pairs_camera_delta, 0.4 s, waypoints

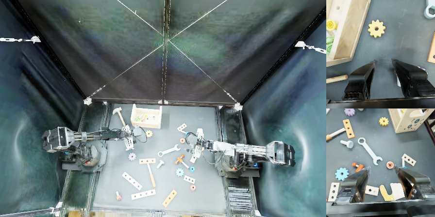R 154 230 1134, -66 10 74, 27 -89 36, 59. L -193 209 1223, 40 24 89, 30 88 -37, 37. Camera 1246, 2 -44 -90

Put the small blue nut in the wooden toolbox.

R: position x=+17 y=+60 z=-19 rotation rx=-18.1 ry=+16.0 rz=+9.8 | L: position x=-31 y=+106 z=-89 rotation rx=+3.2 ry=+2.5 rz=+28.2 grip=-1
